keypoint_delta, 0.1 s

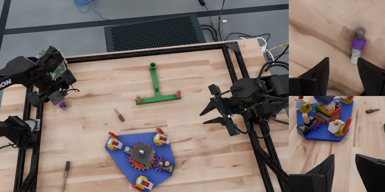R 199 738 247, -76 61 -20, -28 -4 96, 27. L -352 801 374, 6 99 10, -82 11 -57, 32. Camera 884, -1 91 41, 100 2 0

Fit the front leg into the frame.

R522490484497489484492492492 L480508522486497487484508474
